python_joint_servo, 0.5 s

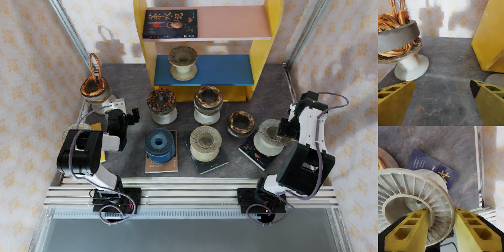R joints -26 80 63 -67 1 -8, 225 -413 127, 9 -5 -99, -31 -95 2, 37. L joints 0 90 22 46 -11 -4, 388 317 88, 91 15 -38, 16 -99 -1, 93. Camera -177 -13 949, 48 1 -87, 0 -100 -1
right.servo_j([-0.455, 1.390, 1.099, -1.175, 0.010, -0.133])
right.gripper.move(0.037)
left.servo_j([0.001, 1.572, 0.383, 0.801, -0.197, -0.063])
left.gripper.move(0.093)

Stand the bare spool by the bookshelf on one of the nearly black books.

right.servo_j([-0.440, 1.384, 1.036, -1.102, -0.015, -0.143])
right.gripper.move(0.000)
